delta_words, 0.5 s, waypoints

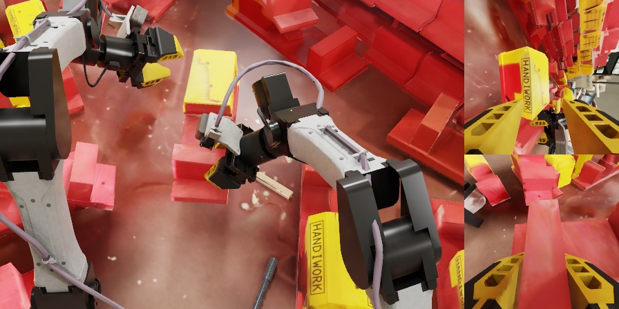R -35 764 518, -75 66 9, 13 1 99, 36. L -114 660 681, 83 47 28, 51 -86 -7, 55. Camera 934, 0 81 58, 100 0 0

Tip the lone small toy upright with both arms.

R left 50 down 61 near 24 tipnear 2 ccw 5 tipright 3 close 11 L left 19 down 12 near 2 ccw 5 tipleft 19 close 1
